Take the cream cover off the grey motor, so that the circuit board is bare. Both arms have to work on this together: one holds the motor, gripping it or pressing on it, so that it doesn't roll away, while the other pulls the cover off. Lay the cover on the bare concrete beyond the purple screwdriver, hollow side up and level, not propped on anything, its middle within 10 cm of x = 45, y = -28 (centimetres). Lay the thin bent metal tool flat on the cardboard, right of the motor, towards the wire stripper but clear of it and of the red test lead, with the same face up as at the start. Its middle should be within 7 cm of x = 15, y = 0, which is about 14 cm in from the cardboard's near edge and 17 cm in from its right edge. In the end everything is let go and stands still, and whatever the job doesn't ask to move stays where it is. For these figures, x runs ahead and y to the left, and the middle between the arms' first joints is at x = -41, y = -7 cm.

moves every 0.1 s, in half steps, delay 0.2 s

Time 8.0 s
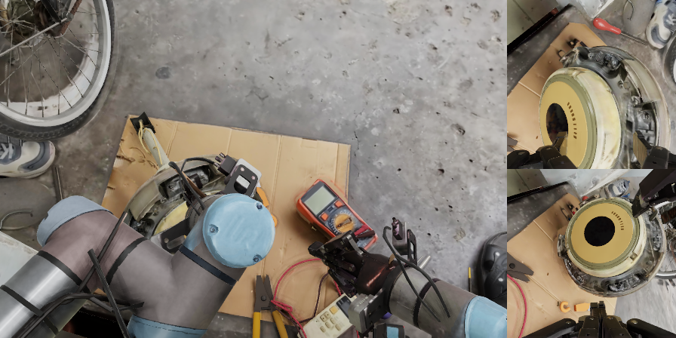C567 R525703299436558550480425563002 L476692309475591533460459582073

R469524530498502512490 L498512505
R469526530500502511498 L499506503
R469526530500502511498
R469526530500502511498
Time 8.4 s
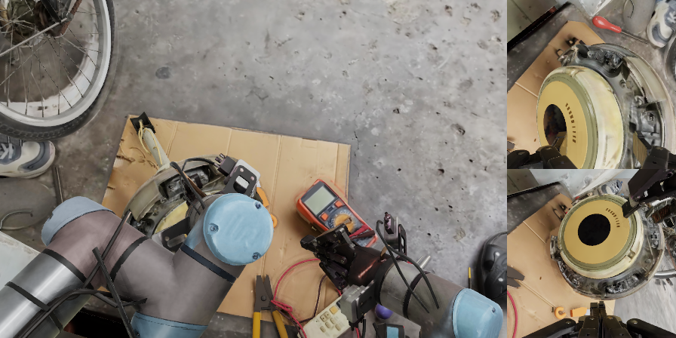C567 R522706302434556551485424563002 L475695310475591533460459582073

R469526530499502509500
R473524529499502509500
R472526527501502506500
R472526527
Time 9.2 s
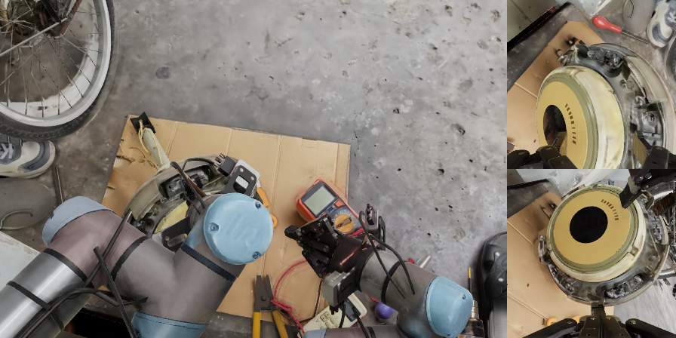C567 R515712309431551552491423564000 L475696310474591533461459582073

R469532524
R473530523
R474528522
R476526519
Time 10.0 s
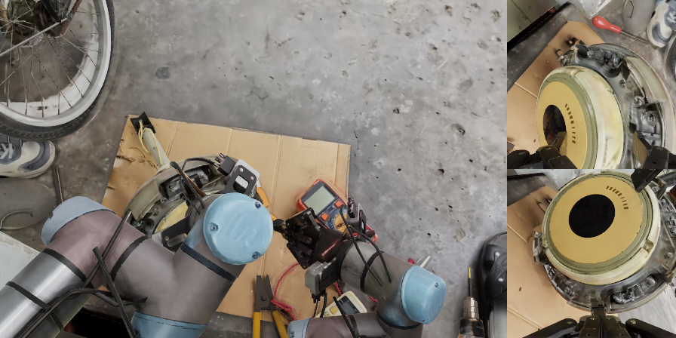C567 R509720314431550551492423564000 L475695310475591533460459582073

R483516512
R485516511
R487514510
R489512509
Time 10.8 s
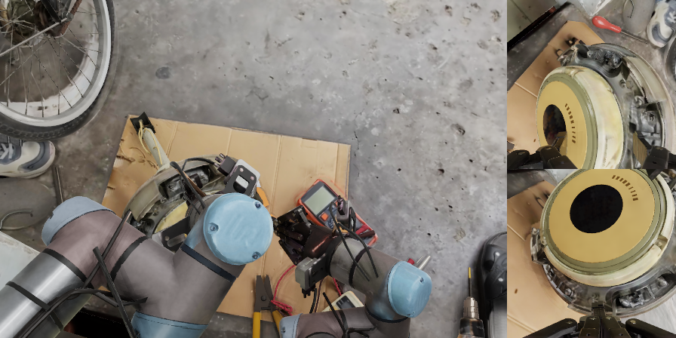C567 R505724317431550551492423564000 L475695310475591533460459582073

R492508506
R493506505
R493506505
R493506505
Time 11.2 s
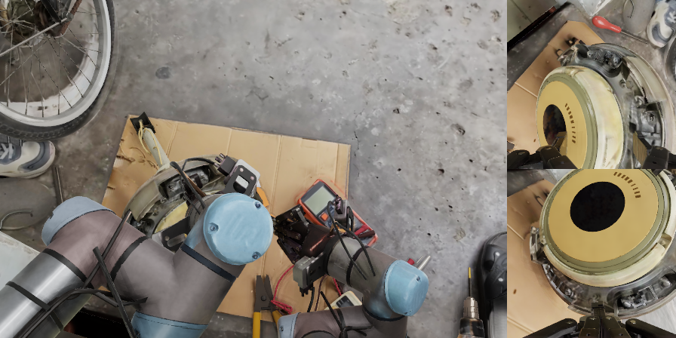C567 R505725317431550551492423564000 L475695310475591533460459582073

R493506505
R493506505
R493506505
R493506505
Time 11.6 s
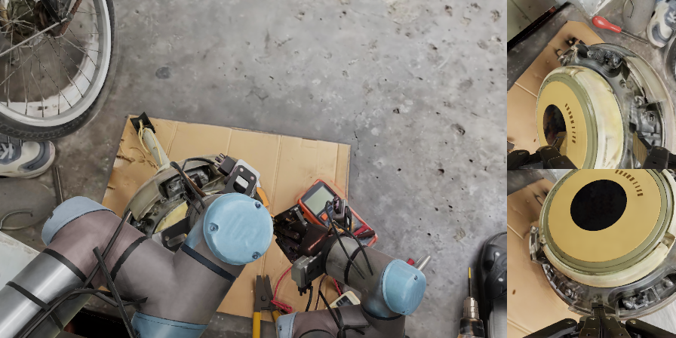C567 R504726318431550551492423564000 L475695310475591533460459582073

R493506505
R493506505
R495504504
R495504504
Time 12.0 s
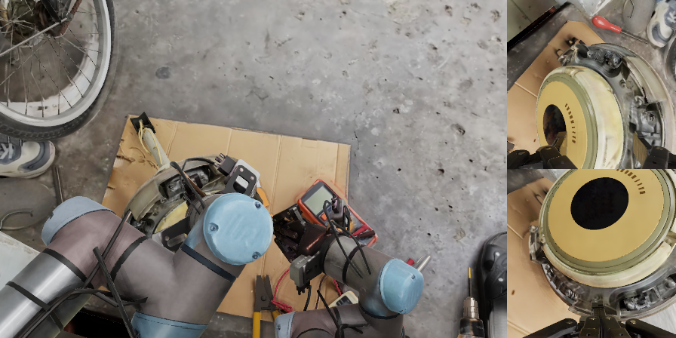C567 R503726318431550551492423564000 L475695310475591533460459582073

R497502503
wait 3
R498500501501502502500 L500502500
R499500503 L500504500503500501500
R497500503 L501506502
L501506502
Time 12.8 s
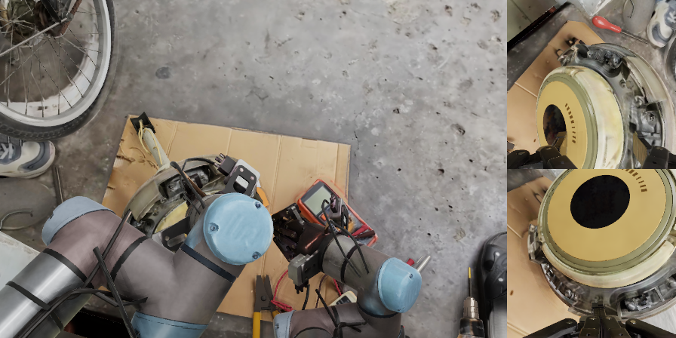C567 R503727319431550552492423564000 L475695310475591533460459582073

R497500503503502501500 L502508504
R498500505 L502508504503500501500
R500500504 L502508504
R500500504 L502508504503502503500
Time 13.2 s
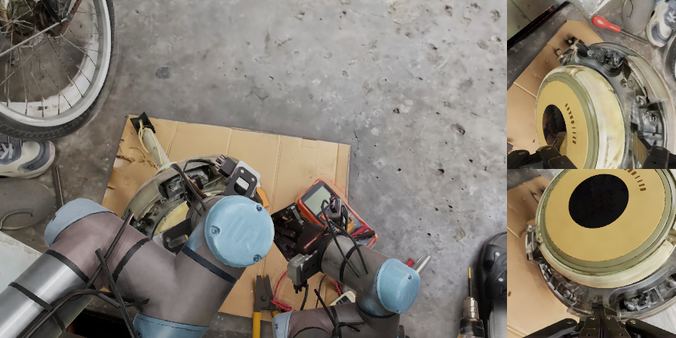C567 R503727319431549552493423563000 L475696310474591534461458582073

R499500503503500501500 L501506502
R499500503 L501506502
R497502503 L501506502
L500506500
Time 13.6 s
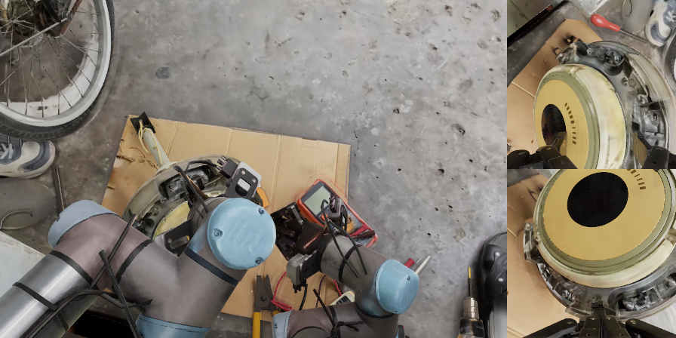C567 R502727320431549553494422563000 L475697311474590535461457582073

L500508500
R496502502 L500508500
L500508500
L500508500
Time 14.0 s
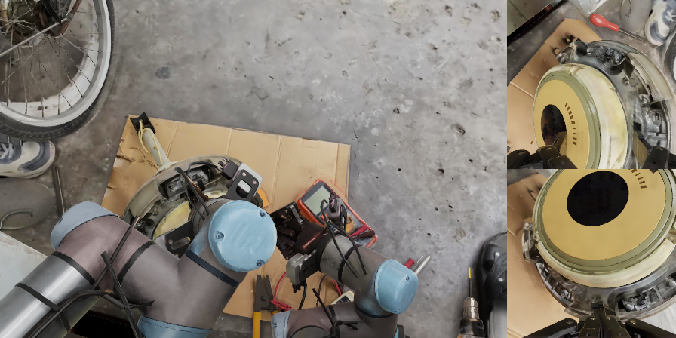C567 R502727320431548554494422562000 L475698311473590535462457582073

R496502502 L499506503
R497502503 L499504503
R497502503 L499504503
R497502503 L497502503
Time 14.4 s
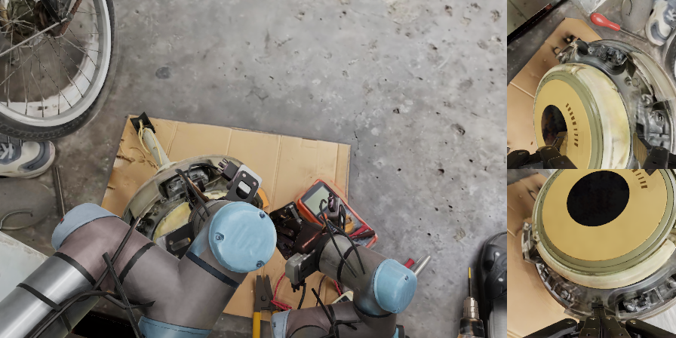C567 R502727320431548554494422562000 L475699311473590535462457582073

R497502503 L497502503
R497502503 L498502505
L498500505
R498502501 L498500505
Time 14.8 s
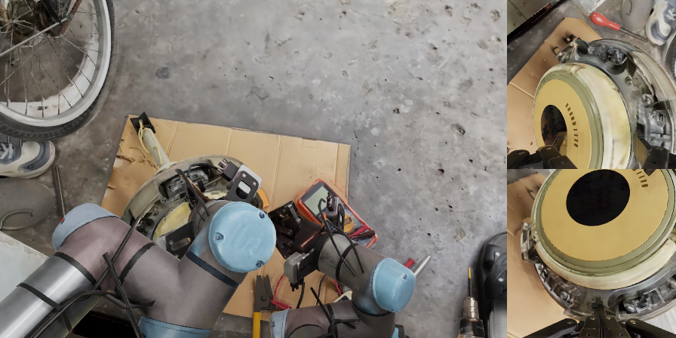C567 R501728321430548553494422562000 L475699311473590535462457582073

R498502501 L497500503
L497500503
R499502503 L497500503
hold
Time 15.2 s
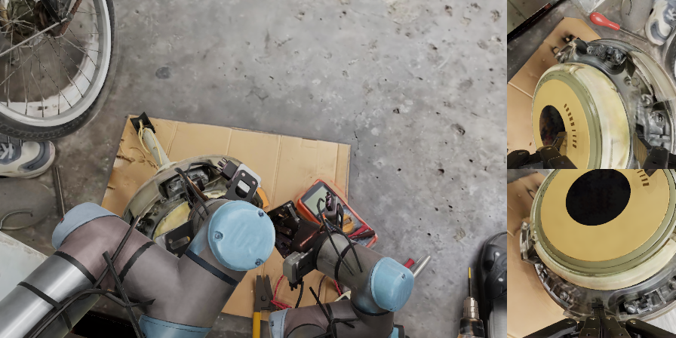C567 R501728321431548553494422562000 L475700312473590535462457582073

R499502503 L499502503
R500500500 L500500500
hold
R501500497
R503498497
R502498495
R503498497
R503498497
R503496497
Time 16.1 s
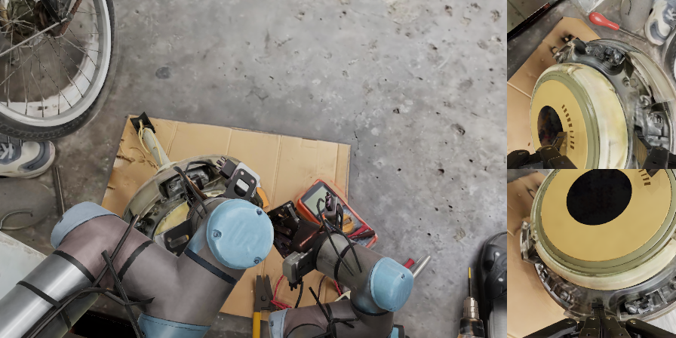C567 R501728321431548553494422562000 L475700312473590535462457582073

R503496497
R504496498 L501500502
R502496499 L499500503
hold
L498500505
L498500505
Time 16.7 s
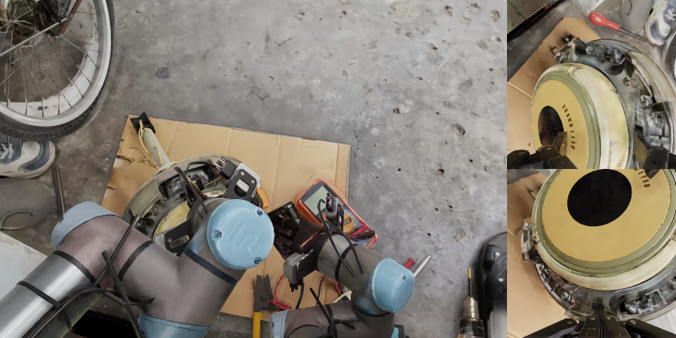C567 R501728321431548553494422562000 L475700312473590535462457582073

L498500505
L498502505
L497502503
L497502503
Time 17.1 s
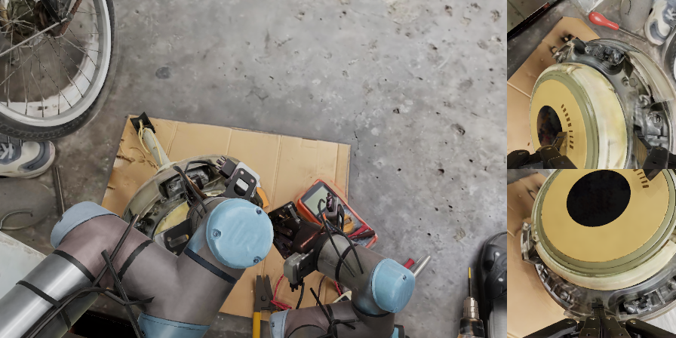C567 R501728321431548554494422562000 L475700312473590535462457582073

L497502503
L500500500
hold
L501500497
L500498496
L502498495
L501498493
L501498493
L502498495
L502498495
L500498496
L501498497
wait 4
R501502502 L498502501
L497504503
R499504503 L495504504
R499502503 L495504504
R499502503 L496506502
L498506501
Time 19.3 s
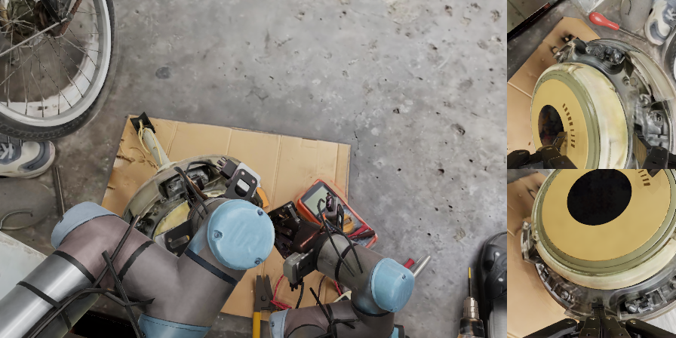C567 R501728321431548553494422562000 L475699312473590535462457582072

L499508498
R498500501 L499508498
L499508498
L501508497
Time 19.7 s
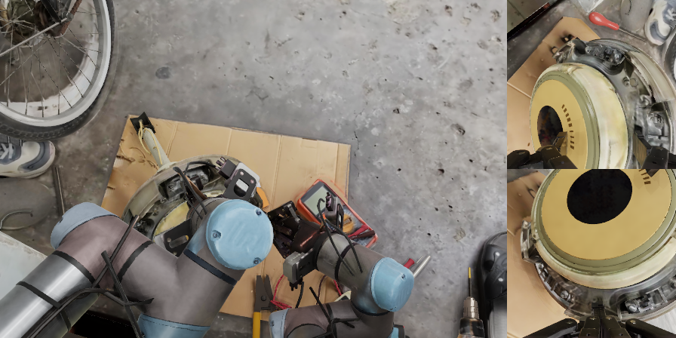C567 R501728321431548554494422562000 L475700312473590535462457582072

R498500501 L501508497
L502506499
L502506499
L501506497
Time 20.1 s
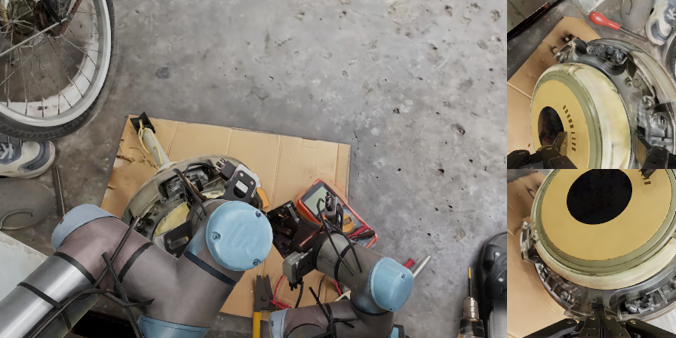C567 R501728321431548553494422562000 L474701312473590535462457582072

L501506497
L501506497
L501504497
L501504497
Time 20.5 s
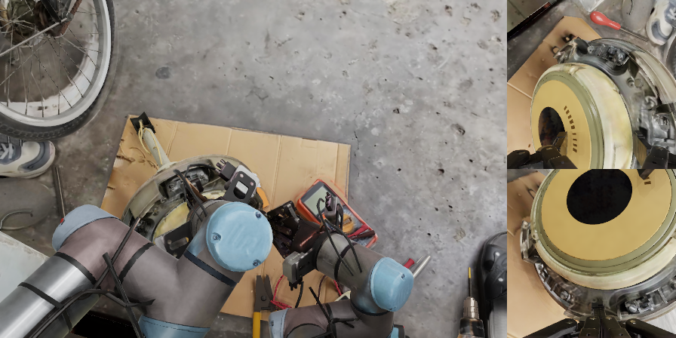C567 R501728321431548554494422562000 L474701312473590535462457582072

L501504497
L501504497
L501504497
L501504497
L501504497
L501504497
L501504497
L501504497
hold
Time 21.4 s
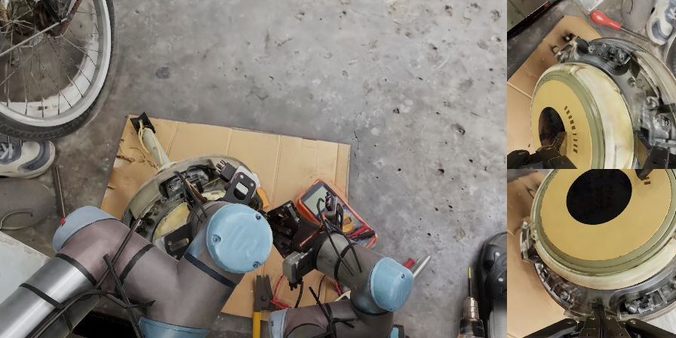C567 R501728321431548554494422562000 L474702312473590536462456581073

hold
L501498497491500495495
L503494497483498492495
L503492497481498491495
L503488497478498490489
L503490497476498489493
L502488499476498489493
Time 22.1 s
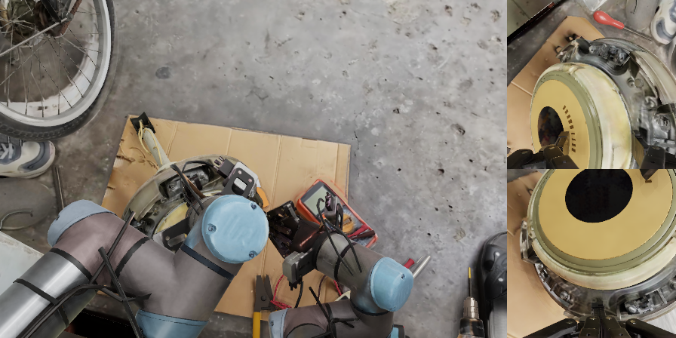C567 R501728321431548554494422562000 L475701312475591533461460583069

L501486502478498490494
L501488502478498490491
L501488502480498489491
L501488502480498489492
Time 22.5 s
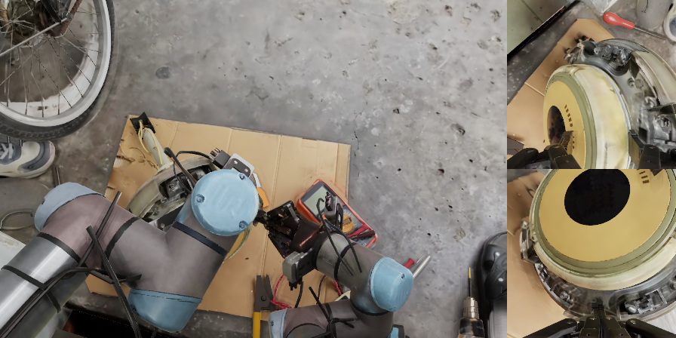C567 R501728321431548554494422562000 L475700311479595522458471586062

L500488504483498490490
L502492499483500490500
L501494502483500492493
L501492502483500492493
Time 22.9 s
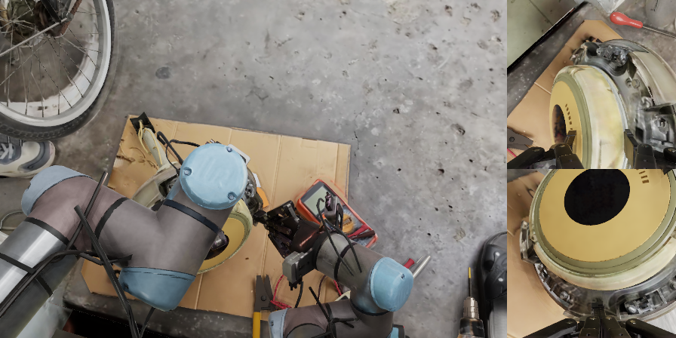C567 R501728321431548554494422562000 L475699312483598514456480588054

L501494502483500492495
L499492503485498491495
L500496500489498494500
L501496502489498494494
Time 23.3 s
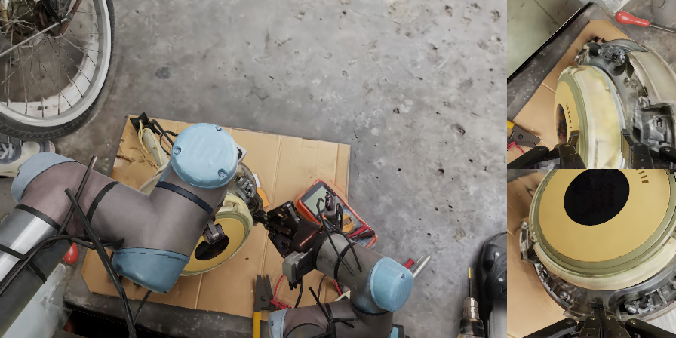C567 R501728321431548554494422562000 L475698312487599508456487589047

L499496503489498494495
L500494504487500495495
L500496504490500496490
L500498500492500497493
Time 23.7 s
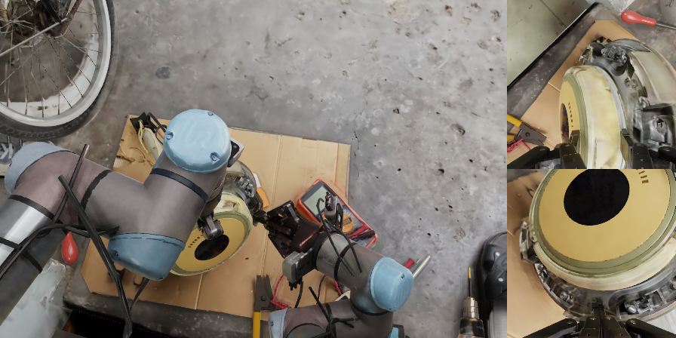C567 R501728321431548554494422562000 L475697312489599503455492589044

L500498500495500498493
L500498500497500499460
L501500497497500499462
L501500497497500499463
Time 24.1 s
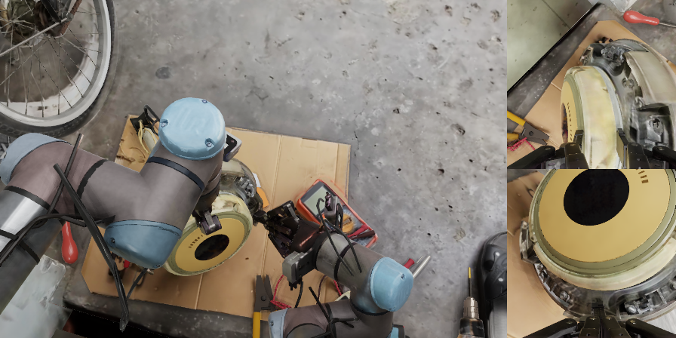C567 R501728321431548554494422562000 L474697313491600500454496589038

L501500497497500499463
hold
hold
hold
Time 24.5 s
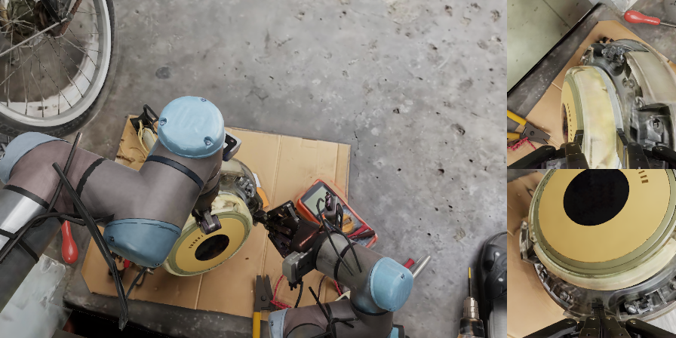C567 R501728321431548554494422562000 L474697312491600499454497589037

hold
L505498491
L509496485
L514494477
L518492466
L520492465500500500464
L519488464500500500466
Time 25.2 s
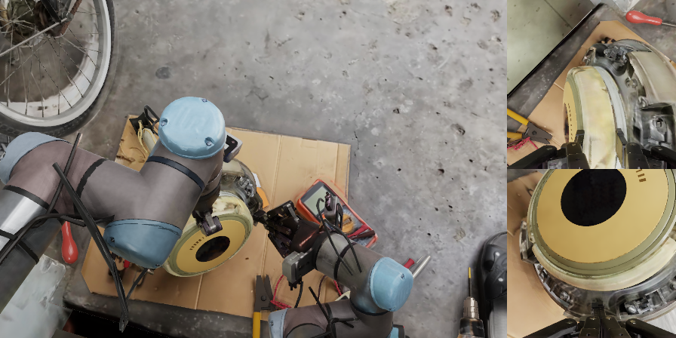C567 R501728321431548554494422562000 L475696311491600499454497589035

L521486463500500500467
L522484460500500500468
L520484461
L520482461
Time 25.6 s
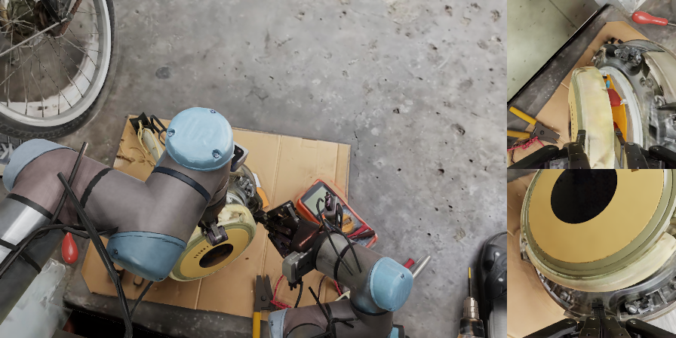C567 R501728321431548554494422562000 L478695307491600498454497589033

L522482460
L522482460
L523482462502502499490
R512496497 L523484468502504499490
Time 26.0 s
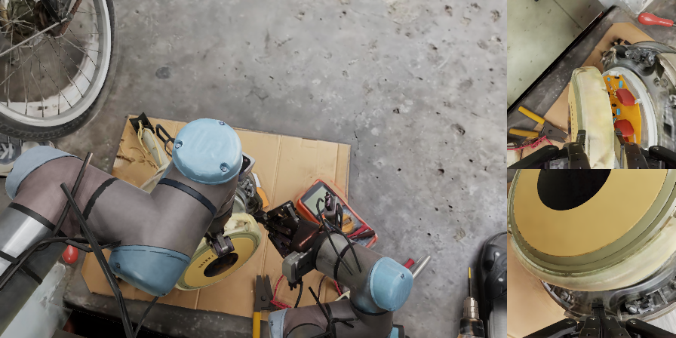C567 R501728321431548553494422562000 L480694302491600498454497589033

R523492492 L522488475501508497490
R532486489 L523490482501510497490
R539482485 L522492484501512497490
R541478485 L522492486501514497490
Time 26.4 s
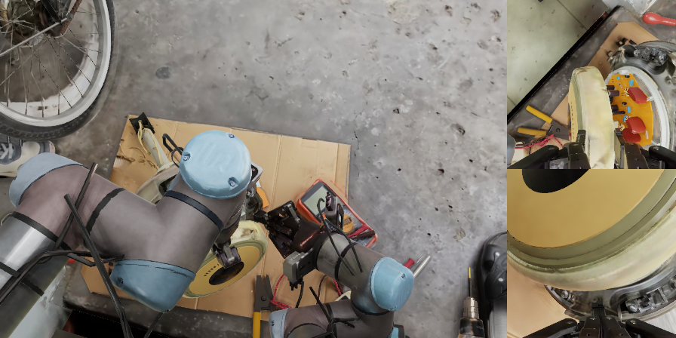C567 R501728321431548553494422562000 L483692298492600499456497590033

R543478484 L523492488501514497490
R543478484 L523492488501514497490
R541478485 L522492491501512497490
R540478483 L522492491503514497490
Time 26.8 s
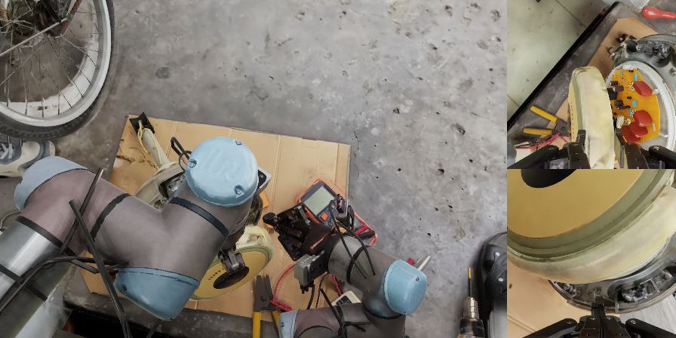C567 R506726319431548553494422562000 L485692297493600500460498592033

R540478483498500501500 L525492492502514495490
R540476481 L525492492502516495490
R540476481 L527492491502516495490
R542474480 L527494491502516495490
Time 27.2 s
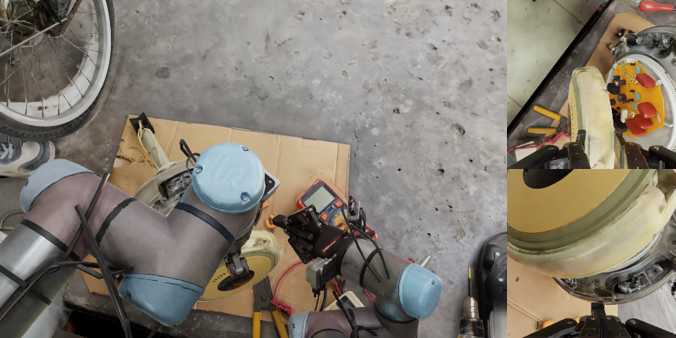C567 R511724317431548553494422563000 L488691295494600500466497594033

R542474480497500499500 L527494491503516497490
R542474480 L525494492503516497490
R538476482 L523494492503516497490
R535476481497500499514 L521494493503516497490
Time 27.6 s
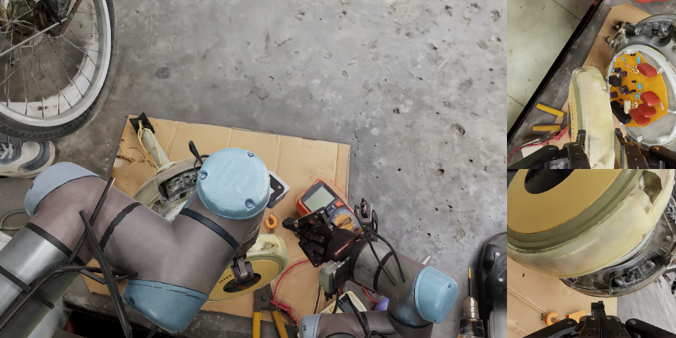C567 R516722315431549553494423563000 L491691294496600502472497596033

R535474481495500498505 L521494493505516496490
R534474479495500498505 L521494493505514496490
R536472476493500499505 L521492493507514495490
R536472476493500499493 L521492493507514495490
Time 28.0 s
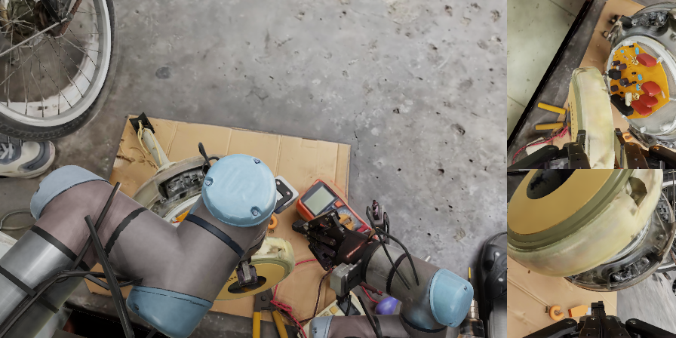C567 R520719313431550552493424564006 L494690294497600503478497598033

R537470474493500499500 L521492493507516497490
R537470474492500497500 L521492493506516498490
R532472478495500498500 L519492494506514498490
R532472478494500496506 L517492495506514498490
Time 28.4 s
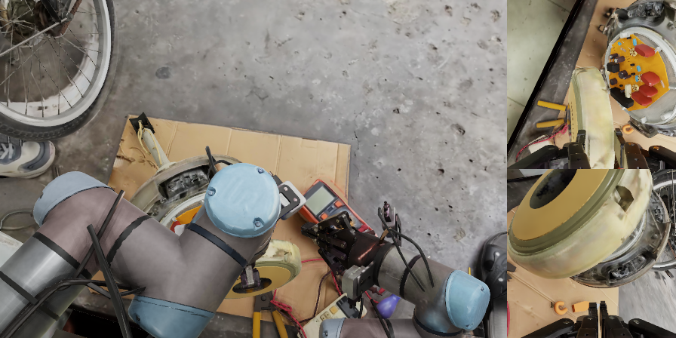C567 R524716311431552550493426567005 L496690293499600506484494599033

R531472476494500496506 L516490496507514497490
R533472475492500497506 L516490496509514496490
R532470473492500497506 L516490496509514496490
R534470473492500497500 L516490496509514496490
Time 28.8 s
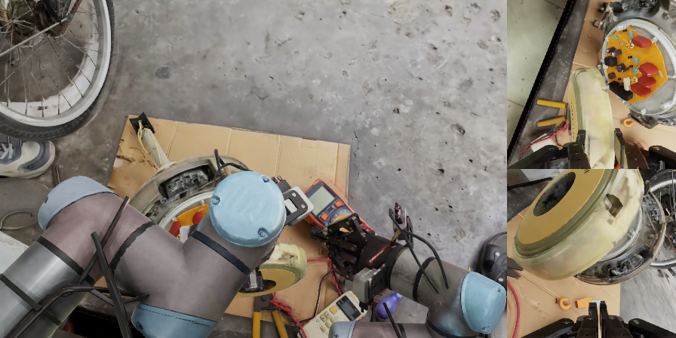C567 R528713308432555549492428569007 L498689292501600508490492599033

R534470473492500497500 L516490496510514498490
R534470473492500497500 L516490496512514497490
R531472476493500499500 L514490496510512498490
R531472476493500499505 L514490496510512498490
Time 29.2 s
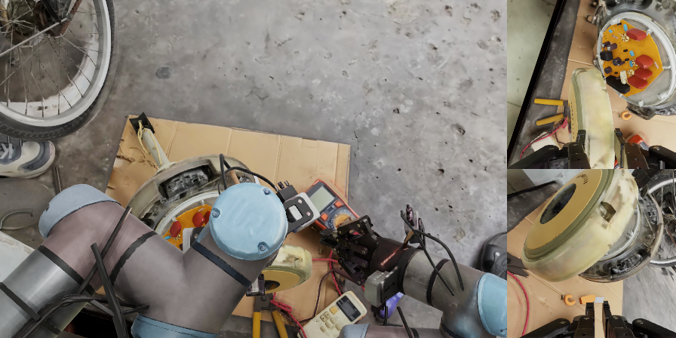C567 R532710305433557547491431571011 L500688292503599511495489599033

R531470476493500499505 L514490496510512498490
R531468476492500497505 L514490496512512497490
R533466475492500497505 L514490496511512495490
R533466475492500497500 L514490496511514495490
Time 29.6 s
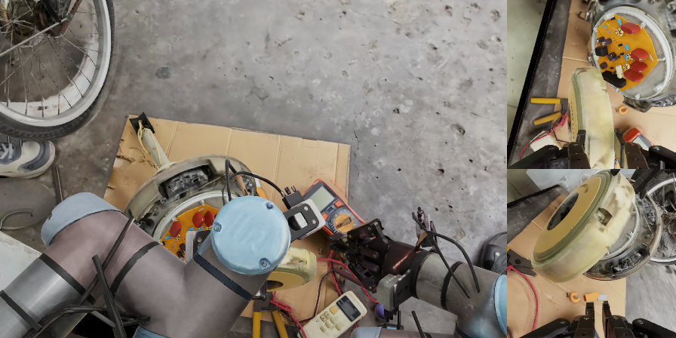C567 R536707302433559545490433574013 L502687291504599515500485599033

R535468474492500497500 L514488496511514495490
R536468476492500497500 L514488496512514497490
R532470478492500497500 L512490497512512497490
R532470478492500497505 L512490497512512497490
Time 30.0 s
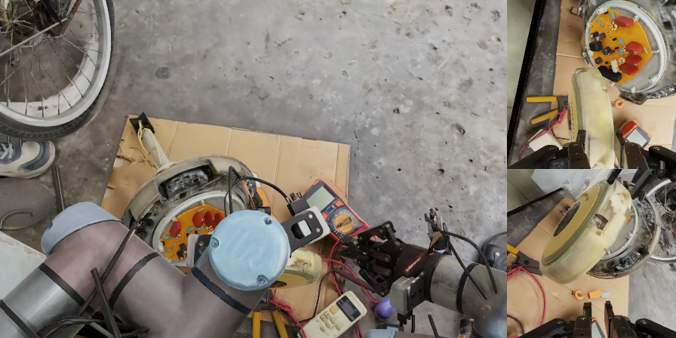C567 R539703299434562543489436576016 L503687291507598519505480598033

R532468478492500497505 L512490497512512497490
R531468476492500497505 L514490496512512497490
R531466476492500497505 L514488496512514497490
R533466475492500497500 L514488496512514497490
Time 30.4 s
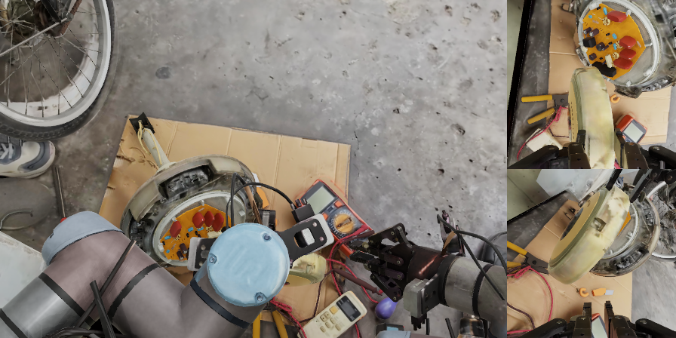C567 R543700296435564540488439578018 L505686290509597524510475596033

R533466475492500497500 L514488496512514497490
R533466475492500497500 L514488496512514497490
R529470477494500496500 L514490496510512498490
R526468478492500497505 L514490496512512497490
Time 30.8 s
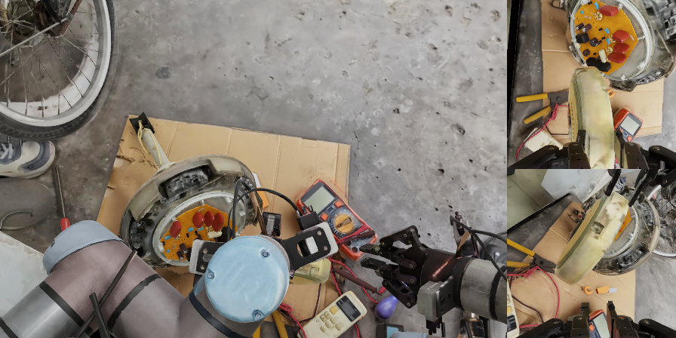C567 R546697294435566538488442580021 L506685290511596527514471595033

R523466477492500497505 L514490496512512497490
R523462477490500496505 L514488496512512497490
R522460475490500496505 L514488496512514497490
R522458475490500496500 L516488496514514496490
